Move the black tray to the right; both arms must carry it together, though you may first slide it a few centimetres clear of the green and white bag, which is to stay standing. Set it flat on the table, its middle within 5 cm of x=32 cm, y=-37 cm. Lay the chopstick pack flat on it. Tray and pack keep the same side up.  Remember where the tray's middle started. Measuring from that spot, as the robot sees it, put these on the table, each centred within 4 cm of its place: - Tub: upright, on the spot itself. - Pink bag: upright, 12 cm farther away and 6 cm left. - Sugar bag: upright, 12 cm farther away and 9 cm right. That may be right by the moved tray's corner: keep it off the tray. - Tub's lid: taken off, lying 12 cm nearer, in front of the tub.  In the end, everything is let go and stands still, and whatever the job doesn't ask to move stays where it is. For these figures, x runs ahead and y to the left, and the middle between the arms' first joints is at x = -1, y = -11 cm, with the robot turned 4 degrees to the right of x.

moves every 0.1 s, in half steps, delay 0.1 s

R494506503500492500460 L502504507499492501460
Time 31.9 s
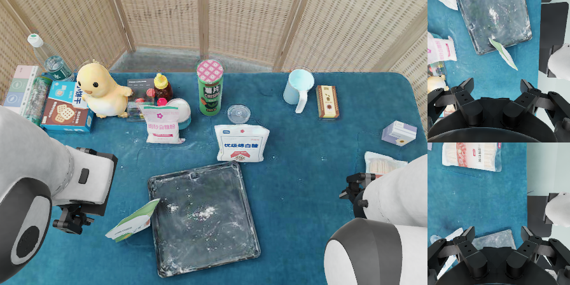C569 R570644267501600499494499400085e558559149 L445644276500600500489500401085e433559159

R486514506499484501460 L502508513499482501460
R476524510499476501460 L506514523497472503460
R472530515499472501465 L508516527496468504464
R469530515499470501474 L508516530494466506474
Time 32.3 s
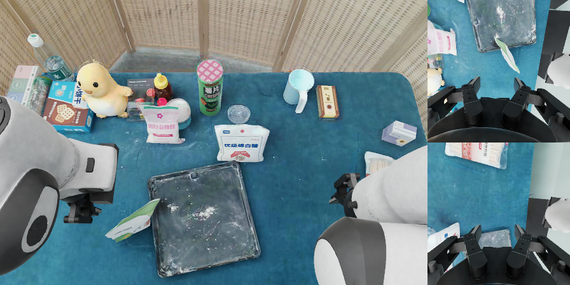C569 R565648268501600498511498401053e560558152 L446647279498600498507498400052e435557164

R471530513497468503484 L508516532494464503484
R471530513499468504493 L506516531494462503494
R471532516499468504500 L508516530496464504500
R469532515499468501500 L509516528496464504500
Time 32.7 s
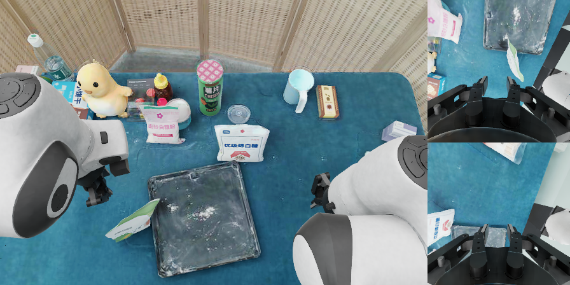C569 R559654271500600497535497406036e563556158 L447650285496600493534495406036e439554175

R468532516499468501500 L510516530496464504500
R469530515499468501500 L506518531496464504500
R471530513497468503500 L509518531496464504500
R469530515497466503500 L508518530496464504500
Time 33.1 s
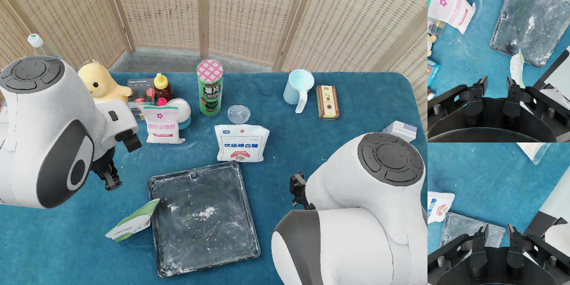C569 R552661273500600495557496418036e564554165 L449654291496599489559494420036e441552185

R469530518499468504500 L508516530494464503500
R469530515500468503500 L508516530494464503500
R471530513499468501500 L509516528493462504500
R469530515497468503500 L509516528494462506500
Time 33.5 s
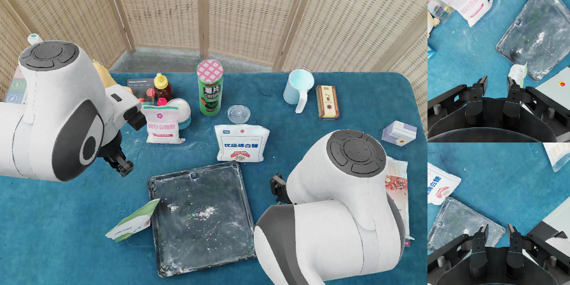C569 R546667276500600495575497434036e564552173 L451658297497599484579493439036e441552195

R469530518497466503500 L509516528496464504500
R469532518497468503500 L506520525496464504500
R469532515499468501500 L505524524496464504500
R471534513499468501500 L507528521494464503500
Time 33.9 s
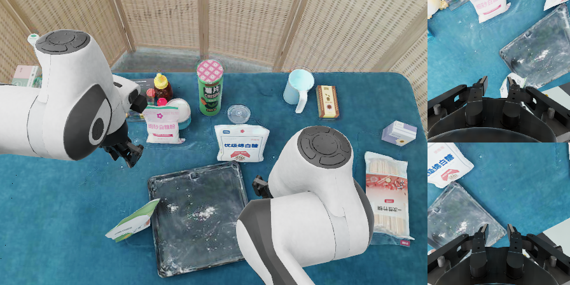C569 R539673279500600493589497455036e562552182 L452662302499598481593494464036e440552205

R471534513497468503500 L509530520494464503500
R473538513497468503500 L509538514496464504500
R472540515499468504500 L509542511496464504500
R478544512500468503500 L507558498496464504500
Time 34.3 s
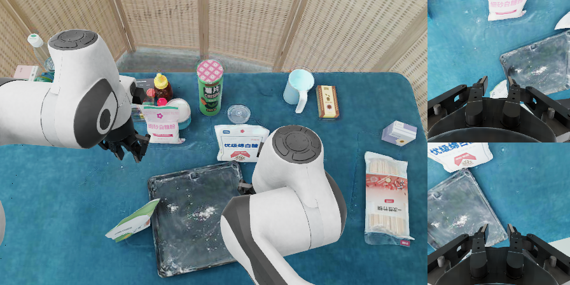C569 R533681282500600491598498479036e559552192 L454670305502597477599496491036e439554213

R479546510499468501500 L504566490496464504500
R487530507499482501500 L504546490499480501500
R490526507499486501500 L504542490499486501500
R492530506499480501500 L505548489499482501500
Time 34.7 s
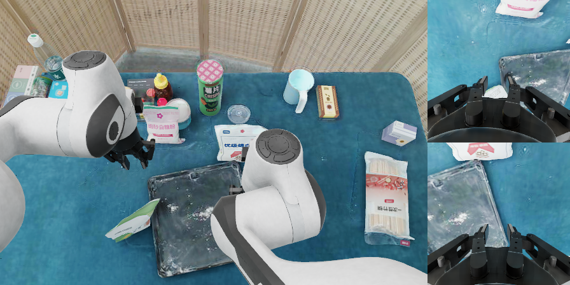C569 R530688283501600491600499496036e556553200 L454680303504597476600498509036e438555219

R489542506499478501500 L507574481497478503500
R490546504499480501500 L505574483499486501500
R494536503500484503500 L504556487
R497530503499488501500 L503542491500498500500
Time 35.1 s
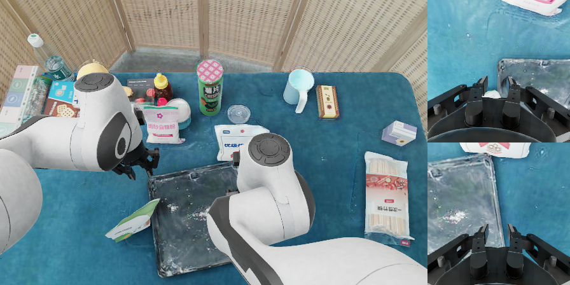C569 R529696283501599490599500511036e554555206 L455694300505597474598500519036e438557224

R497526503500490500500 L503536491
R496522501500492500500 L501530493500498500500
R499510501 L500516497
R500510500500496500500 L500512497
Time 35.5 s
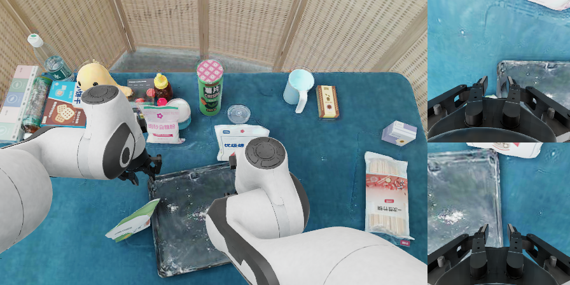C569 R528701283502599490599500516036e552556210 L455700298506597475598499521036e438559228

R500512500500494500500 L500514497
R500516500 L501520496
R499514501500496500500 L500518497
R500512503500496500500 L500514497
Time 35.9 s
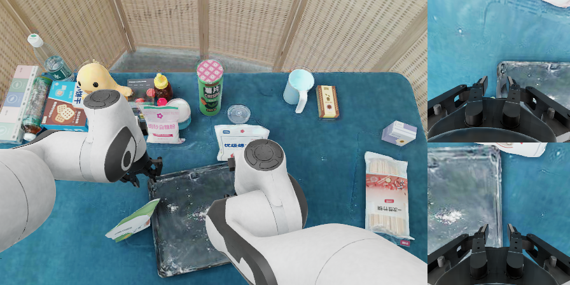C569 R528703283502599490598500519036e551557212 L456703297506596474598499521036e438559229

R501512501500496500500 L500514497
R501512501500496500500 L500514497
R500506500 L501510499
hold
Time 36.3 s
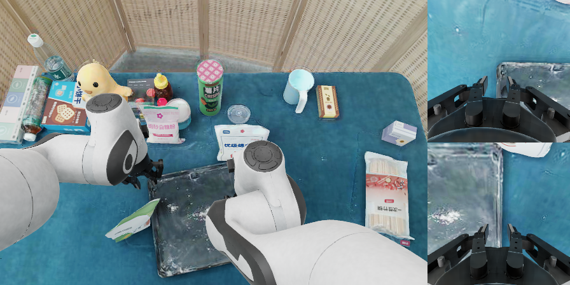C569 R528705283502599490598500521036e551558213 L456705297506596474598499521036e438560231

hold
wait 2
R504514501 L503512497
R506526503 L507524493
R507532501 L508530491
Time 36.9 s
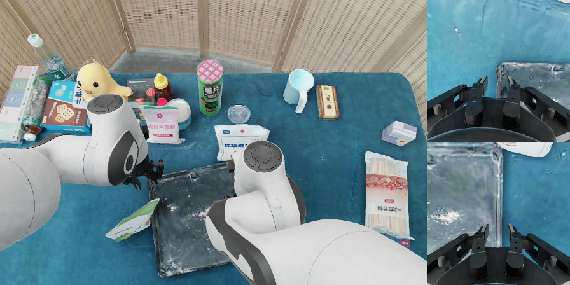C569 R529707284502599490598500521036e551558214 L456707296506597474598500521036e438561232

R504522501 L506522494
R501512501 L501514499
R500512500 L500514497
R500518500 L501518496
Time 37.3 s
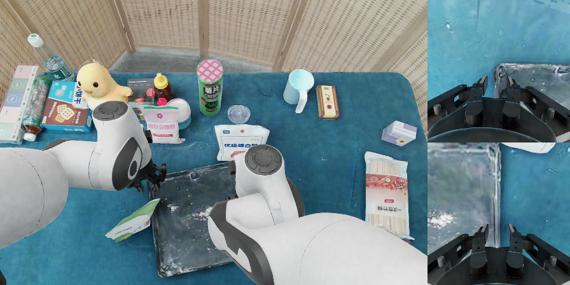C569 R529711284502599490598500521036e550560218 L457711295506597475598500521036e438562234

R500518500 L501516496
R499516501 L501514496
R499510501 L500510497
R497504500499500501464 L500506500500498500464
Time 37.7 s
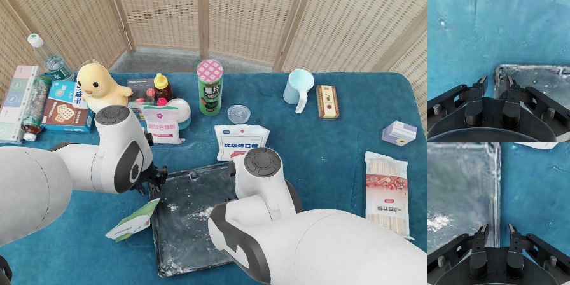C569 R529714283503599490598500522036e549561220 L457713294506597475598500521036e438563236

R500500500499500501464 L501502501500498500464
R500500500499500501467 L501500501500500500467
R500500500500500500477 L501500499500500500477
R499500499500500500487 L500500500500500500487
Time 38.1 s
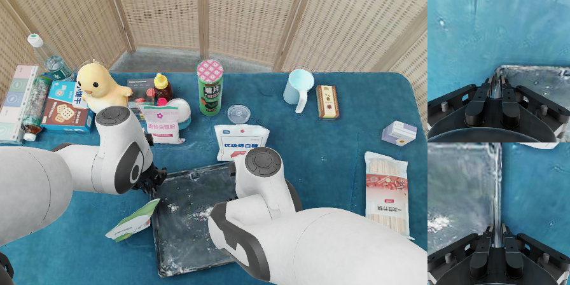C569 R530714284502599490598500522010e549561221 L457713294506597475598500521010e438563236

R497502497500500500490 L501502499500498500490
R497502497500500500490 L501502499500498500490
R497500497500500500490 L501502499500498500490
hold
hold
hold
hold
L501500499
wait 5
R515494484500506500490 L520494502500506500490
R529488470500512500490 L540488505500512500490
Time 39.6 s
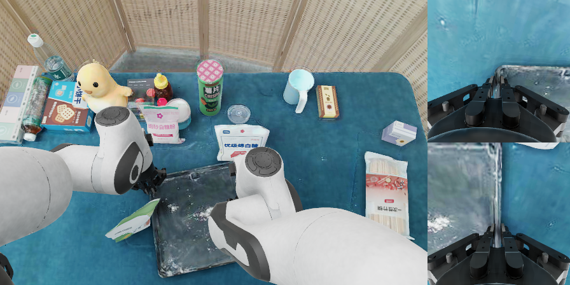C569 R530714283502599489598500520010e550560219 L458713294506597475598500520010e439563236

R550476462500516500490 L562476507500516500490
R555468466501514501490 L568468510500516500490
R535476478501510501490 L545474508500510500490
R535476484500506500490 L544474503500508500490
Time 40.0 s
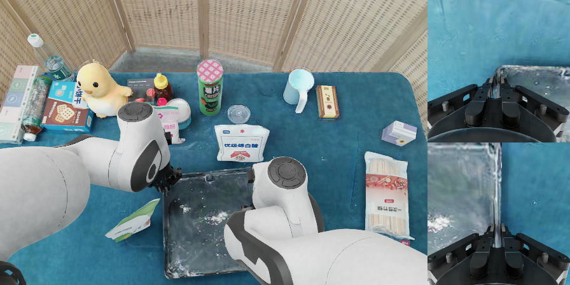C569 R541709276500599490600501510010e554557211 L470709295503597474600499509010e442562235

R542472488500506500490 L551472505500506500490
R560464483500508500490 L569462506500508500490
R542474488 L550470503
R539484494 L544484498
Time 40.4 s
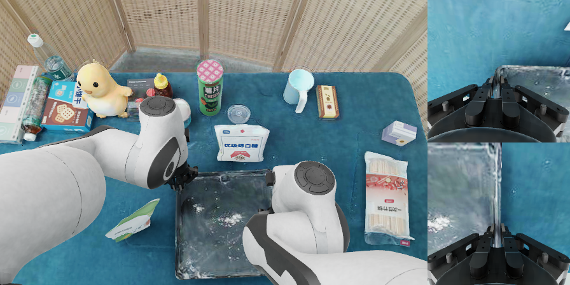C569 R551703273500599489600501505010e559554204 L481703295502597474600500505010e445562233

R549488498 L551488496
R575484494 L576482493
R551486496 L554484496
R541494501500494500490 L542494494499496501490
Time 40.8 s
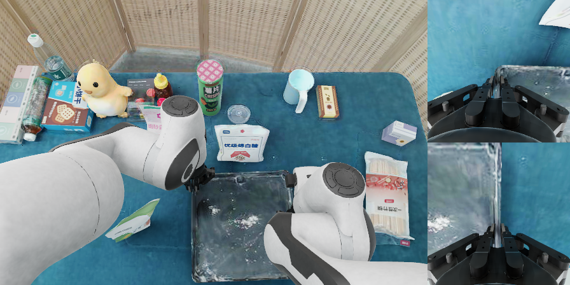C569 R562701272500599489600501505010e562553201 L493701294502597475600500505010e448562232

R550498506500490500490 L548500488500492500490
R576498504500492500490 L573498484500492500490
R558498503 L556494490
R547498503501494499490 L547496492500494500490
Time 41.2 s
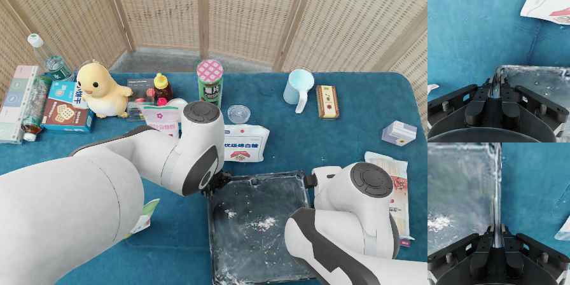C569 R574701272500599489599501510010e564553200 L503702290502597475599500510010e451563233

R554500505501490499490 L552496486499492499490
R578500500500490500490 L575496480500492500490
R554500499 L554496488
R543506505500496500490 L545504493500496500490
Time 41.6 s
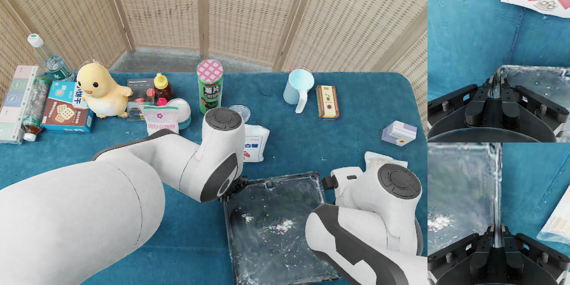C569 R586701272501599489599501516010e567554202 L515702286504597474599500515010e454564234

R545514505500494500490 L545512493500494500490
R561516503500494500490 L561514489501492499490
R538510501 L541506495
R511514505 L514512505
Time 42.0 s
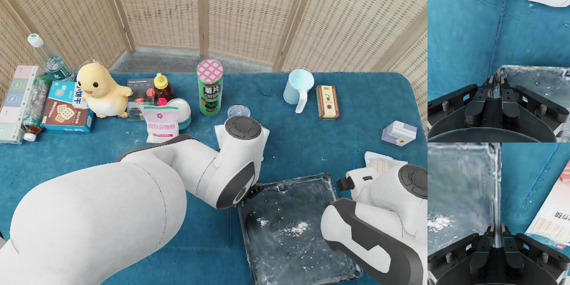C569 R595704272502599489598501520010e568555207 L523705284505597475598500519010e458567236

R503524506 L507520510
R511530505 L514526508
R510522504 L514518508
R504512504 L507508507
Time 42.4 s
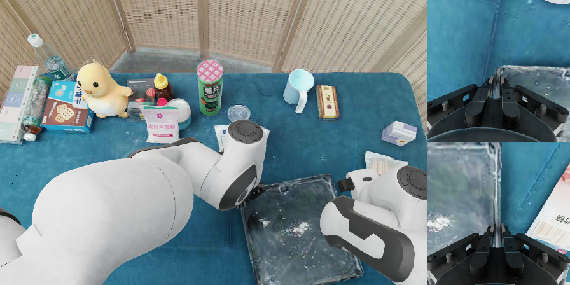C569 R597709273502599489598501519010e568557212 L524710285505597475598500520010e459569239

R500512503 L503508506
R500514503 L503512506
R500514503 L503512506
R500512503 L503508506
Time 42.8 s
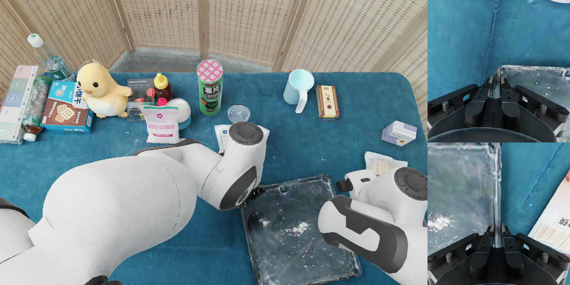C569 R596712273502599489598501520010e568558215 L524712285505597475598500520010e460570241

R501510501 L504504504
R501508501 L504504504
R501504501501498499526 L506500506500500500526
R500500503501498499526 L503500506500500500526
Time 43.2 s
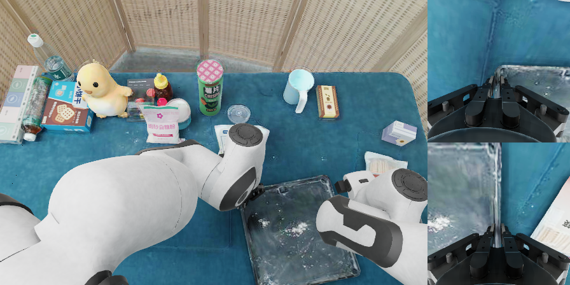C569 R596713273502599489598501520011e568559217 L524713285505597475598500520011e460571242

R500500500500500500525 L503500506500500500526
R503500500500500500516 L499500504500502500517
R506500500500500500507 L497498503500502500507
R504500501 L497498503
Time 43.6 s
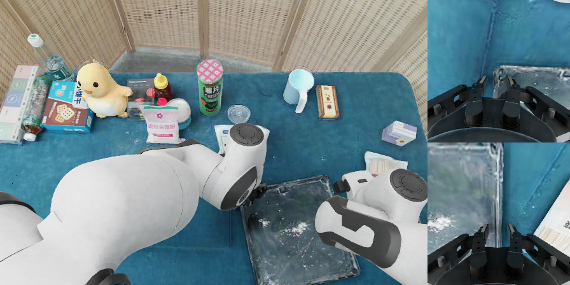C569 R596713273502599489598500520036e568559217 L525714285505597475598500521037e461571242

hold
hold
hold
hold
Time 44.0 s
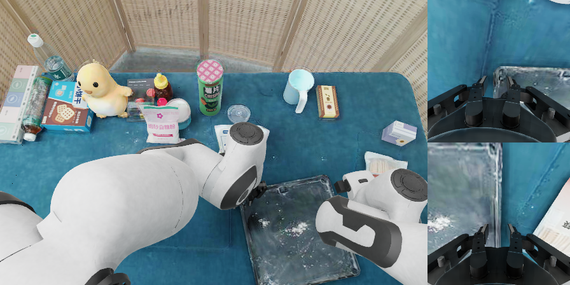C569 R596713273502599489598500520036e568558215 L525713285505597474598500520037e460570241

hold
R500474500500504500500 L500476500501506499500
R500450500500510500500 L500452500501508496500
R492412503497518500500 L497416503503514494500
R485398507494522500500 L490400504503522491500
R464408529493528499500 L479410516504528490500
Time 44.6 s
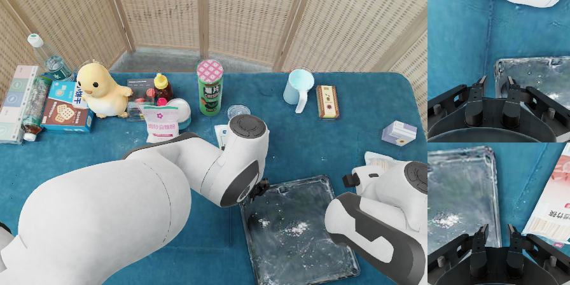C569 R596698274501599488600500508036e568555206 L524699287506597476600496508037e457565235

R447424546493534499500 L469428526503532489500
R432444556491536497500 L464448532504532487500
R432444556493536499500 L465450533503532486500
R439444558493536499500 L467446532504532487500
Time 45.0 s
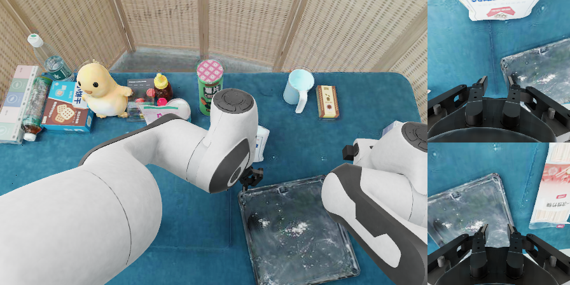C569 R584684285499599484598498482036e566553200 L517685293509597478598487483037e451560227

R437444556492536500500 L467446532504532487500
R443452551492532500500 L472456532504530487500
R450460543494526500500 L474466527503526489500
R462468533496522499500 L478474523501520493500
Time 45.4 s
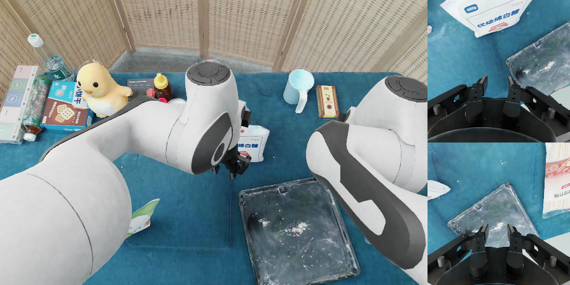C569 R573674296495598480591496459036e563554204 L510675300512597479590480461037e448558223

R457472536496526499500 L472472529503522491523
R448472542494530500500 L464470535504528490523
R460480533496522501500 L469478529503520491521
R464484532494522500524 L468484530503520491512
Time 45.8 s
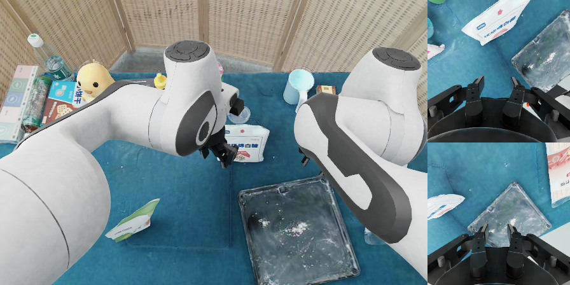C569 R564669304492597478582494444036e562555209 L503670307514597479581477447058e446557223

R460484536494530500524 L467486537503528489500
R462486530494522500521 L470488535503520491500
R464490529496520499512 L465494536501518493500
R465494528496526499500 L468498539504524490500
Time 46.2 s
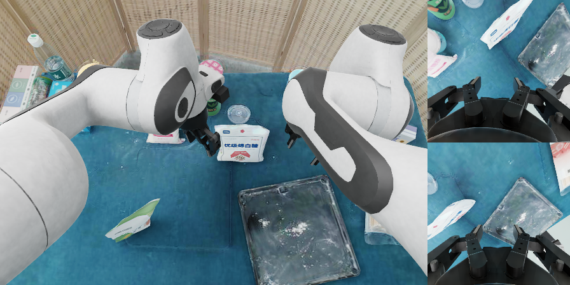C569 R558666310489597477570491430060e560558214 L496667313516596479569474433060e444558225

R464494529496522501500 L465498539503520491500
R462496528494522500500 L457500542503520491500
R465496530494526500500 L463500542503526491500
R467496529497522500500 L464500540501520493500
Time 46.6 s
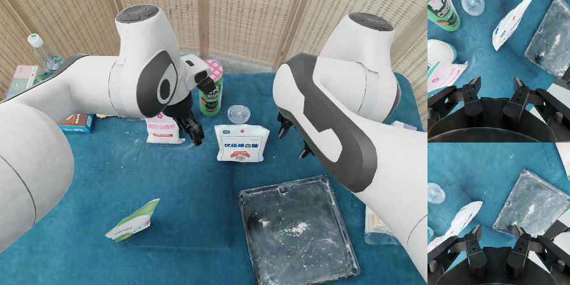C569 R551666316485596477556489418060e558560219 L488667322519596479555472421060e442560230

R464498529494522500500 L457500545501520493500
R464500529494526500500 L458502546504526490500
R467498529496522501500 L464500540503522491500
R464498529496524499500 L458502543503520491500
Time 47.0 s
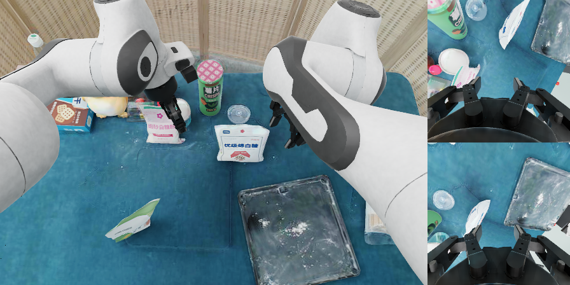C569 R545666323482595477541486410060e557563224 L478667331521595477540471413060e439563236

R462496528496528499500 L458500546503524491500
R464496529497522500500 L464498540503520491500
R465500528494522500500 L460500542503522491500
R467500529494526500500 L460502545504524493500
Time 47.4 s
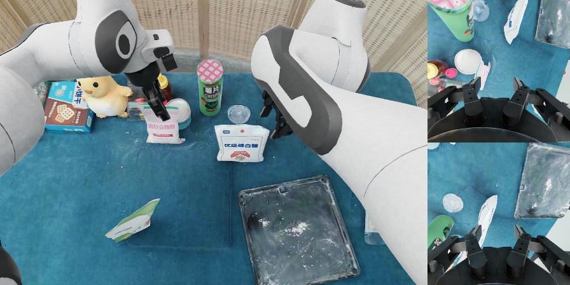C569 R538666328479595477524483404060e555565229 L469667339523594477523471407060e435568243

R467496529496522501500 L463500542501520493500
R465504522497520500500 L468508536501520493500
R471510516496520499500 L476514527504520493500
R472516515497518500500 L481516523503516494500
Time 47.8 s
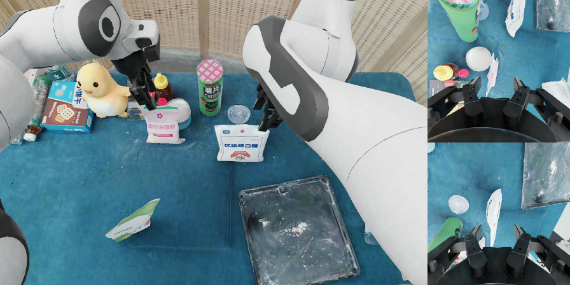C569 R533667333476595479508480402060e553568232 L462668346524594475507473404060e432572248

R476510513497514500500 L485512519501512496500
R485510505499508501500 L493512510500508497500
R489510500499504501500 L504514501501504499500
R490514496499504501500 L507516496501504499500
